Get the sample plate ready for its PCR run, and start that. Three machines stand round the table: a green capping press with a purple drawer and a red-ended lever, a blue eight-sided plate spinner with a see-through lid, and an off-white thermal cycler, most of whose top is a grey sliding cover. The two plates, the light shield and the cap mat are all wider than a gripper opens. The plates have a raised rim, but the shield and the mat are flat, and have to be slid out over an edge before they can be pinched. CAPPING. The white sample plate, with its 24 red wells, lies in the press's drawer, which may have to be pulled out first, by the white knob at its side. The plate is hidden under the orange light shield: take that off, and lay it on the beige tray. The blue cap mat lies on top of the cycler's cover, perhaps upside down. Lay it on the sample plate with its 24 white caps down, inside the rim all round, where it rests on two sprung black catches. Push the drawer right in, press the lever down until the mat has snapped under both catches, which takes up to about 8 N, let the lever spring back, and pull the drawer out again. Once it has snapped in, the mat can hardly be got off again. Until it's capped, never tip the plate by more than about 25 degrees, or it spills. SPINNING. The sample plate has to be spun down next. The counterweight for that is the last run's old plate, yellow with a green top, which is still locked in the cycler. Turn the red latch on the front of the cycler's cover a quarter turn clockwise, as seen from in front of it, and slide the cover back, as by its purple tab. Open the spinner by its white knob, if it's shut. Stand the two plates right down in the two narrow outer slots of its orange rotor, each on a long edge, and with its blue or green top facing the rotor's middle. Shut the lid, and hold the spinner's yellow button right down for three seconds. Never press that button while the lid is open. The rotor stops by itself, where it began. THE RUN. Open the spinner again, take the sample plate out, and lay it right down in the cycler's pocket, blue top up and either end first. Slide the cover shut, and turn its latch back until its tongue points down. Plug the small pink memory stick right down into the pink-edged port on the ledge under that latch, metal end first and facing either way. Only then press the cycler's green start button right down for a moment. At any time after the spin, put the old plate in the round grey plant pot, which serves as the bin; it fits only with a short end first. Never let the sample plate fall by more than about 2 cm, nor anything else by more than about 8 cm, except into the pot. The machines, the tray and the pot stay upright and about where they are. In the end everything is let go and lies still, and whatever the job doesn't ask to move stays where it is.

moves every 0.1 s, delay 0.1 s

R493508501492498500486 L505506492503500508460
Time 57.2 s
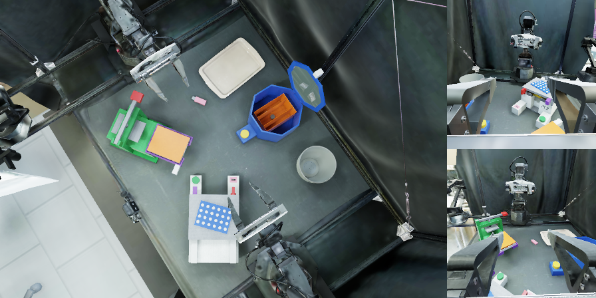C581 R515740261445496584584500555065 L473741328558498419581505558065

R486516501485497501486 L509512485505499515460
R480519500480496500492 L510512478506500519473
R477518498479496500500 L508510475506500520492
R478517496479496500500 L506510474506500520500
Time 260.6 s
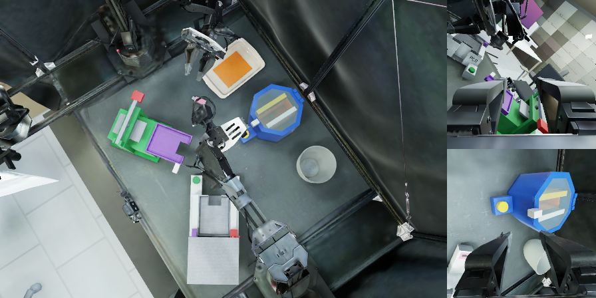C581 R519773308541583538570445545040 L483755344474502404570570482036

R517516513497504497500
R511518510497502498500
R508517508497501498500
R508515507498502499500
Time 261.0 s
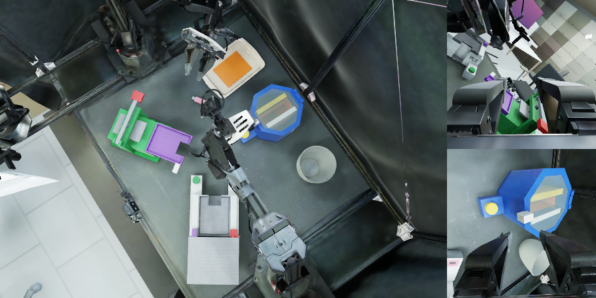C581 R525775312545582534571444543040 L483755344474502404570570482036

R507514507
R507513507498502499500
R507514506498501498500
R507513506498501498500
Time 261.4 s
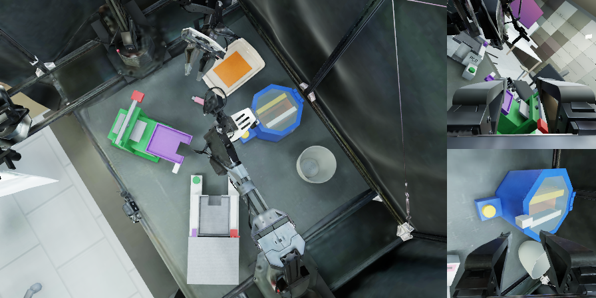C581 R527778314546582533571444543040 L483755344474502404570570482036

R506512504
R504510503
R503509502
R502508502
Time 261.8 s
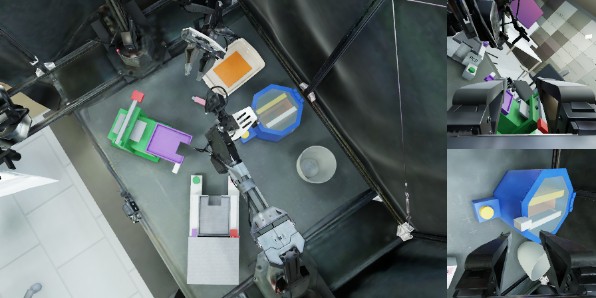C581 R528779315546582533570443543040 L483755344474502404570570482036

R502508501
R502506501
R502503501
R501502500
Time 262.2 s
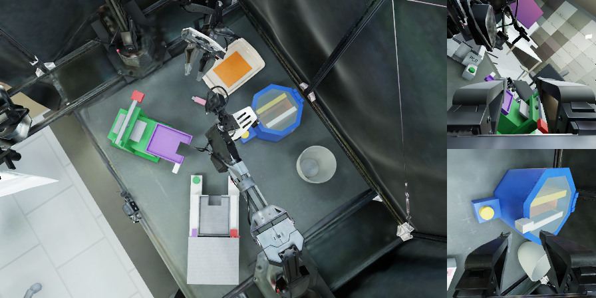C581 R528780315547582532570443543040 L483755344474502404570570482036

hold
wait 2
R506511504
R513522508
R516524508
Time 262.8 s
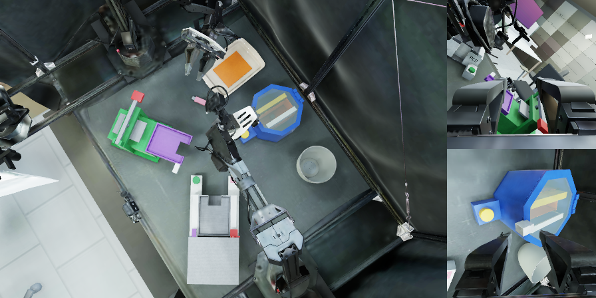C581 R529782317546582533570443543040 L483755344474502404570570482036

R514521505
R508513501
R504508498
R502504496
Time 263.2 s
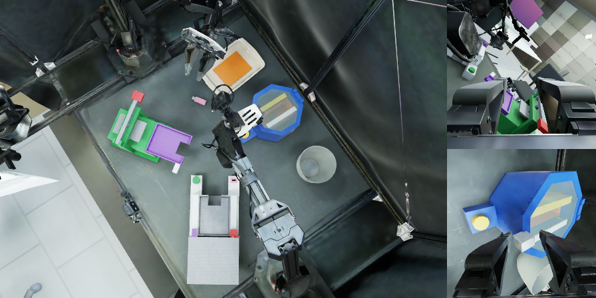C581 R533787319547582533570443543040 L483755344474502404570570482036

R502503496
R504498498
R506492499
R506486500500500502500
R504481501502499504500
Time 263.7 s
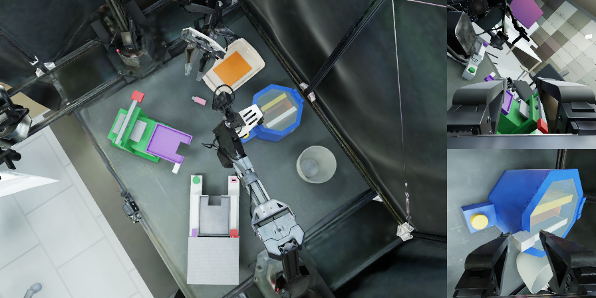C581 R534788319547582531570443544040 L483755344474502404570570482036

R502473502504498506500
R503466503506497506500
R504461504507495507500
R506459503507495508500
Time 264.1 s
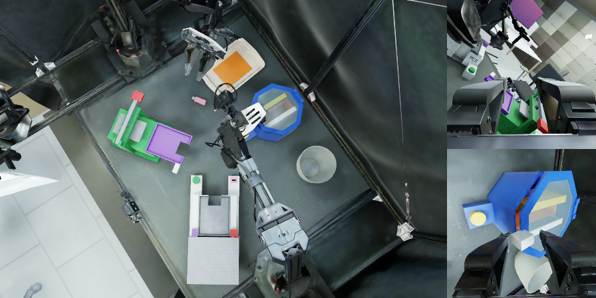C581 R534783319543584533571446545041 L483755344474502404570570482036

R510458504507495509500
R511458505507496510500
R514459506507496510500
R516459508508496510500
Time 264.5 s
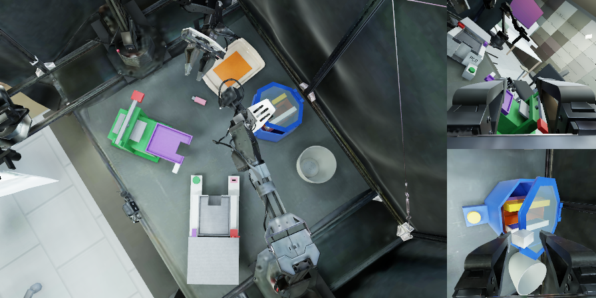C581 R536771321530586542573451547041 L483755344474502404570570482036

R519459510508496510500
R521459512509496510500
R524459513509497510500
R526461515509498510500
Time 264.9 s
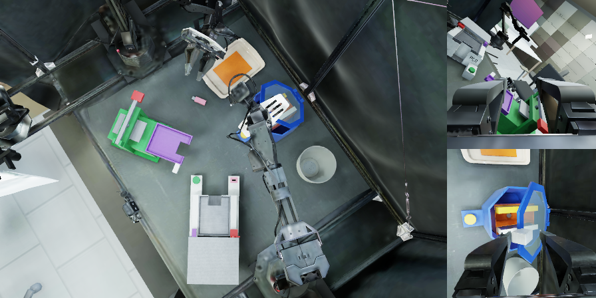C581 R540761323518586549575456550041 L483755344474502404570570482036

R528463515509498510500
R529464517509498510500
R532467517509498510500
R532469518509498510500
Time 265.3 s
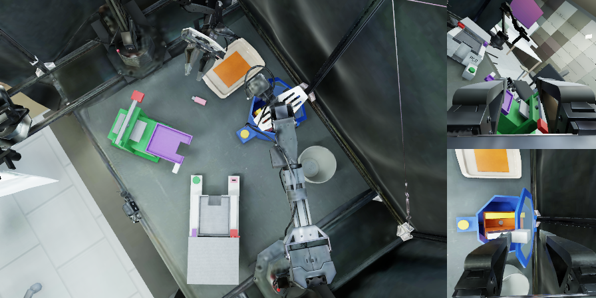C581 R546753328507584554576460551041 L483755344474502404570570482036

R533473518509498511500
R534476519509499511500
R533481520509499510500
R531485520508498511500
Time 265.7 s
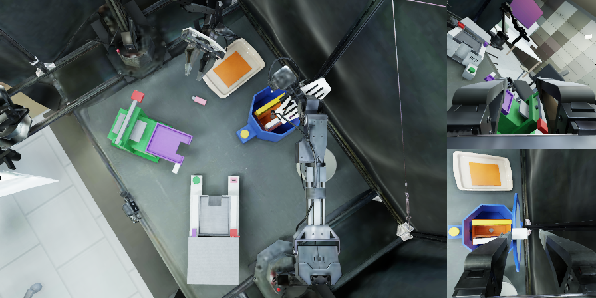C581 R556745334494578562579465551041 L483755344474502404570570482036

R522490514506499507500
R521492514505500507500
R520494514505499507500
R520494513505499507500
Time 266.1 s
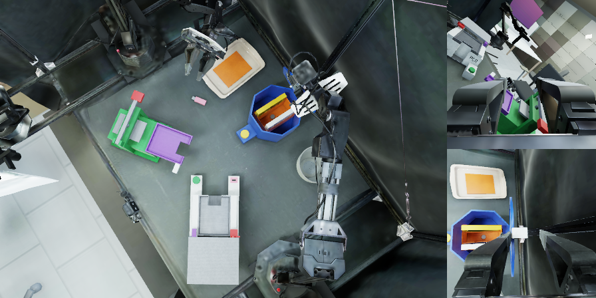C581 R563742338487574566580468551041 L483755344474502404570570482036

R514495509504500505500
R512496508503500504500
R512497508503500504500
R512497508503500504500
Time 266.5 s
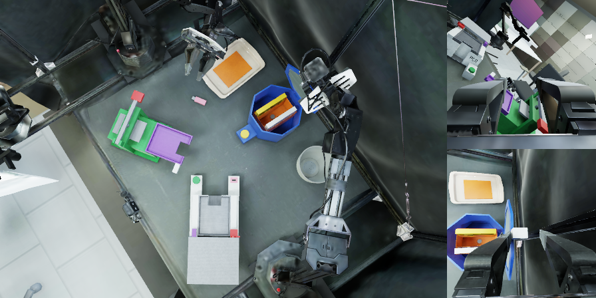C581 R568742341482570569581471551041 L483755344474502404570570482036

R511497507503500504500
R510497507503499503500
R510498507503500503500
R510498507503500503500
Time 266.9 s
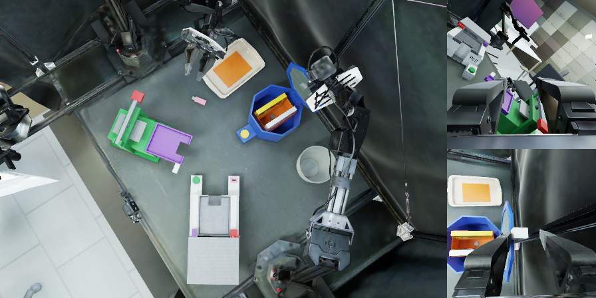C581 R571741343479568570581472552041 L483755344474502404570570482036

R508497505502500503500
R506497504
R503497502
R503497502
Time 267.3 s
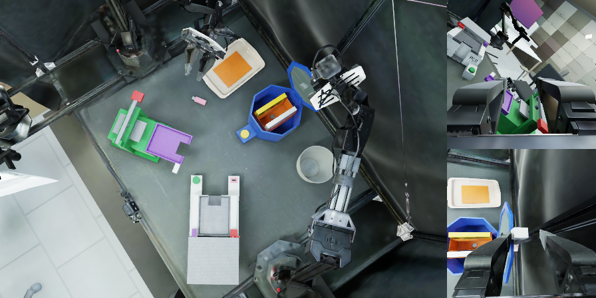C581 R573741344477567571582474552041 L483755344474502404570570482036

R502497501
R502497501
R502498501
R501497501
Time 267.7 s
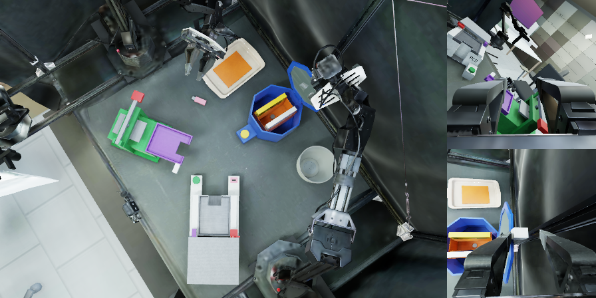C581 R573742344477567571582474552041 L483755344474502404570570482036

R501498501
R501498501
R501498501
R501498500
hold
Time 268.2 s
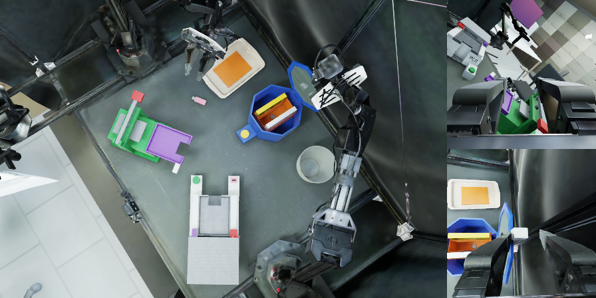C581 R574741345477566571582474551041 L483755344474502404570570482036

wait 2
R498500495
R496500491
R499490480
R501480470
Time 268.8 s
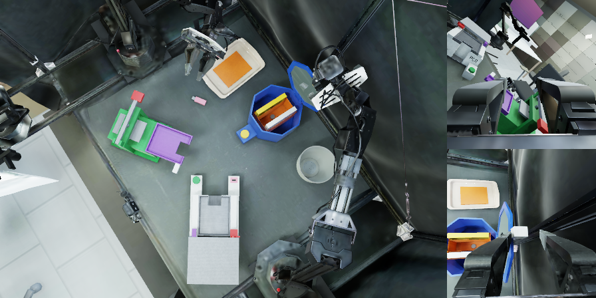C581 R574741344477566572582474550041 L483755344474502404570570482036

R493479471498494496494
R486486477495490492494
R476495486493487489500
R468497492493484487500
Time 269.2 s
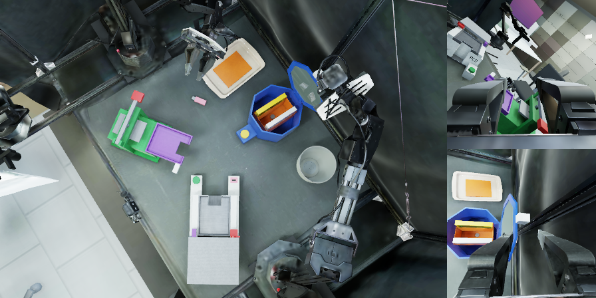C581 R574735335478569569578470555036 L483755344474502404570570482036

R464502495492483486500
R466507496491483486500
R469509496490483485500
R471511496490483485500
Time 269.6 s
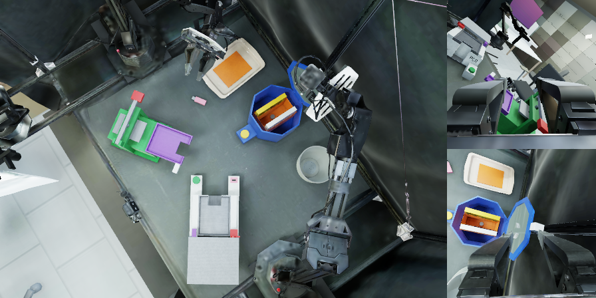C581 R566734334478577560563464569036 L483755344474502404570570482036

R473512495490483486500
R474513495491484486500
R477515494491484485500
R478517494491484485500
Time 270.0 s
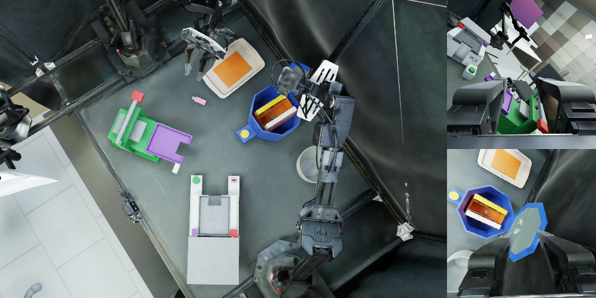C581 R558737333483587547539462584036 L483755344474502404570570482036

R481519493490483485500
R483519492490484485500
R486522492491484485500
R487523491491484485500
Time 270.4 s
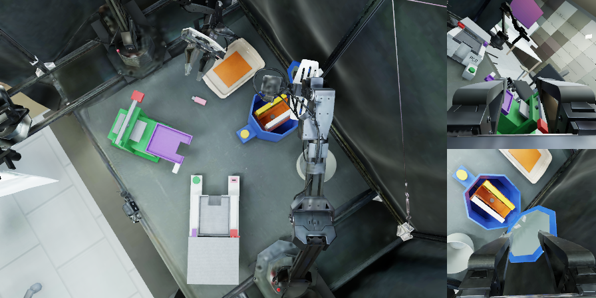C581 R554742331491593536515465593036 L483755344474502404570570482036

R489526491491484485500
R491532490489484485500
R494535488489484485500
R496537488489484484500
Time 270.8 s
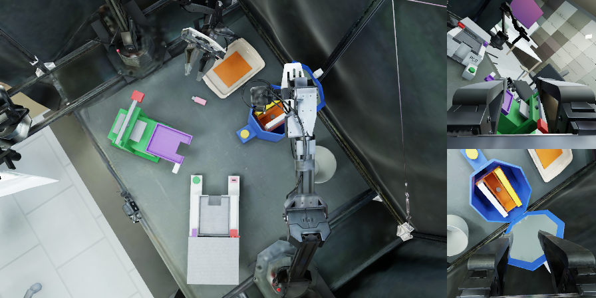C581 R552747330501596529494471595036 L483755344474502404570570482036

R497535488490484484500
R499533487490484484500
R500533486490484484500
R502533486491484484500
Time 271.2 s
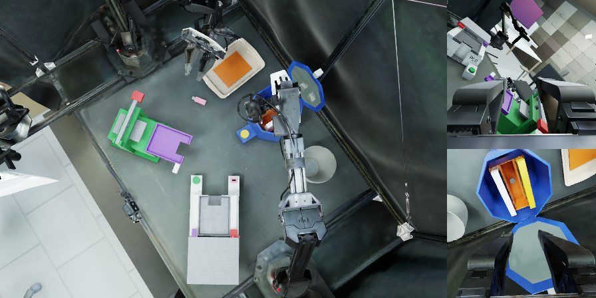C581 R553762327515597519470487594036 L483755344474502404570570482036

R502532486492485485500
R502527486493486487500
R501519488495490490500
R499515491497493493500
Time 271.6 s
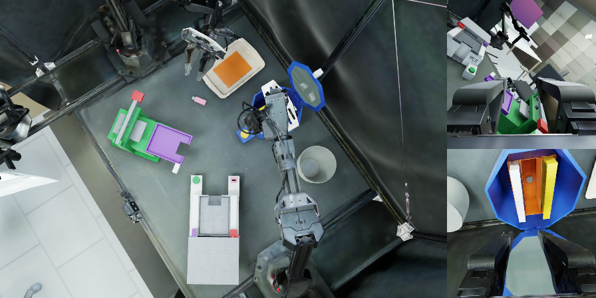C581 R555773325528595514454501589036 L483755344474502404570570482036

R497514493498496496500
R496513493498497497500
R497511493498498498500
R496510493498498498500
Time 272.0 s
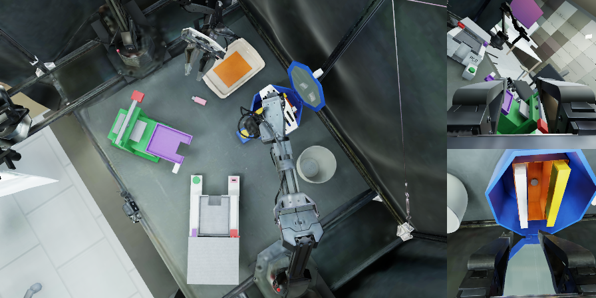C581 R555778324530594514451503587036 L483755344474502404570570482036

R497509493498498498500
R496509493498498498500
R497509493498498497500
R496509493498499497500
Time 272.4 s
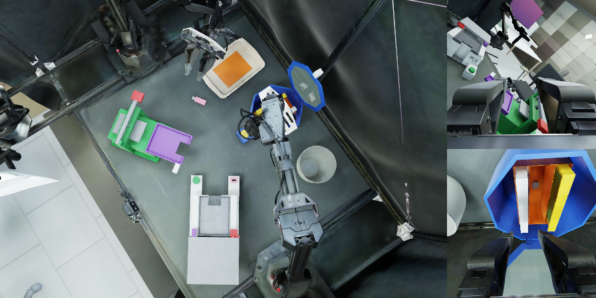C581 R555781324530594514450503586036 L483755344474502404570570482036

R496506493
R495504493
R496504494498498498500
R497503494498499498500
